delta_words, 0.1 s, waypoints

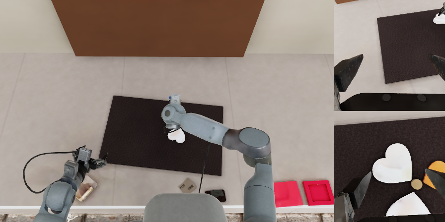R 44 1301 660, 5 91 42, 99 0 -11, 88. L -300 1162 433, 21 58 79, 96 3 -28, 101. Camera 1353, 0 88 47, 100 0 0

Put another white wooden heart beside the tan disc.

R right 45 up 45 near 11 ccw 1
